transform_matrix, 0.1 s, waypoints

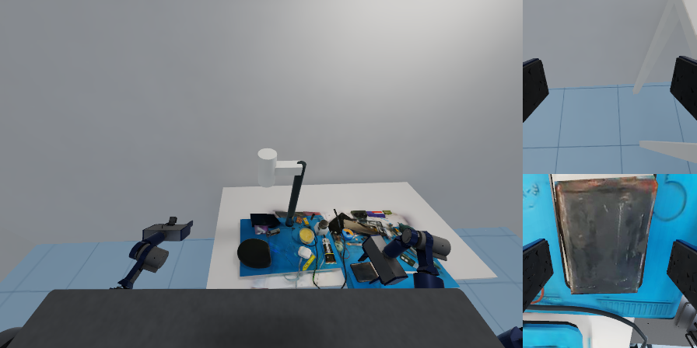R 362 -466 44, 0 0 -100, -99 -10 0, 81. L 560 389 96, 72 1 -69, 0 -100 -2, 86. Base. Camera 114 -2 844, 73 0 -68, 0 -100 0
right matrix: 0.101 -0.995 -0.003 0.362 -0.995 -0.101 0.001 -0.466 -0.001 0.003 -1.000 0.044; gripper: 0.081
left matrix: 0.690 0.003 0.723 0.560 -0.010 -1.000 0.013 0.389 0.723 -0.016 -0.690 0.096; gripper: 0.086
base: 0.000 0.000 0.000

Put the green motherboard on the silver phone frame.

right matrix: 0.102 -0.995 0.003 0.362 -0.995 -0.102 -0.001 -0.466 0.001 -0.003 -1.000 0.059; gripper: 0.080
left matrix: 0.689 0.003 0.724 0.560 -0.009 -1.000 0.013 0.389 0.724 -0.016 -0.689 0.096
